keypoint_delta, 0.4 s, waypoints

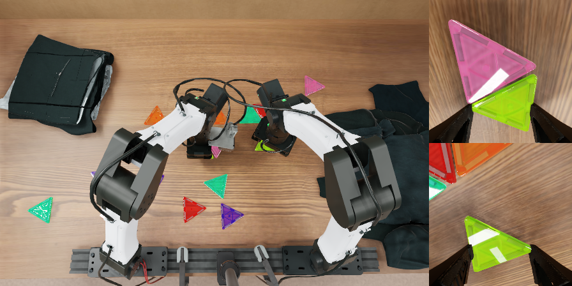R 164 873 293, -1 100 2, 87 2 -49, 62. L -39 885 288, -1 100 -2, -2 -2 -100, 62. Camera 899, 0 95 32, 100 0 0

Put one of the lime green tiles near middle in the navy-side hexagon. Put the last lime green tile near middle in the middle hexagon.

R500510491509503489499498496 L502497504500500504496500493
